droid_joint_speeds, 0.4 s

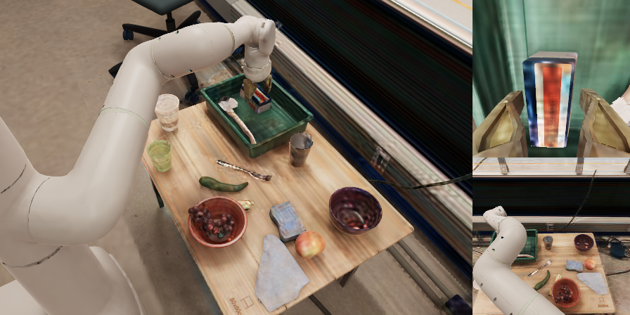R joints 50 80 -28 36 25 64 -233, 792 279 50, 7 -1 -100, -100 -1 -7, 85. Camera 168 -568 917, 35 55 -76, 85 -53 0

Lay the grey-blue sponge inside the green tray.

[0.06, -0.43, 0.04, 0.50, -0.09, -0.06, -0.12, 0.46]
